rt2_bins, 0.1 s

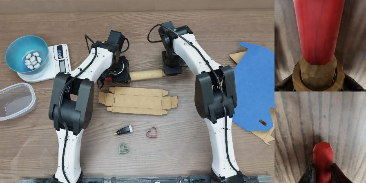R 442 -112 22, -2 0 -100, -100 -9 2, 16. L 427 67 14, 3 -31 -95, 99 11 -1, 36. Camera 26 22 900, 36 0 -93, -2 -100 -1

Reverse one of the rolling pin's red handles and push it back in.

0 128 129 128 129 128 128 252 128 128 128 128 128 128 184
